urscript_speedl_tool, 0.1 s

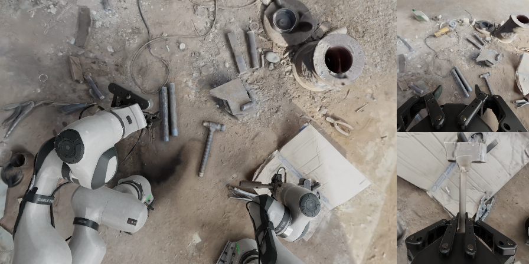R 340 1058 -160, 0 100 0, -6 0 -100, 18. L -168 778 148, 25 88 40, 88 -3 -48, 89. Camera 1172, 1 100 8, 100 -1 0

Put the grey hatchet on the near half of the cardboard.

speedl(in_tool([0.148, 0.083, 0.014, -0.03, 0.02, 1.14]), a=5) # right
rq_move(255) # right
speedl(in_tool([0.000, 0.000, 0.000, 0.00, 0.00, 0.00]), a=5) # left
rq_move(1) # left
